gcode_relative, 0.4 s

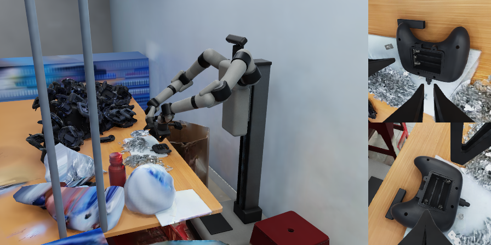R 422 -89 59, -15 72 -68, 94 32 14, 0. L 432 -10 87, 1 -38 -92, 0 92 -38, 11. Camera 933 1689 832, -33 -88 -34, -94 35 0

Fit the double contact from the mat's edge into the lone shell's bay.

T1 G91 G1 X0.2 Y-7.0 Z4.2 A-6.6 B-6.8 C14.4 S0.0
T2 G91 G1 X-4.2 Y6.6 Z18.3 A-16.6 B-0.1 C-0.1 S20.2
